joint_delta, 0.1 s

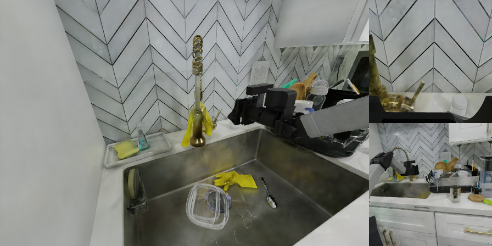R joints 38 141 102 36 0 0, 550 424 354, 79 62 -6, 62 -79 0, 50. Camera -33 471 600, 86 27 -44, 28 -96 -5

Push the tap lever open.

R508470477493500499499
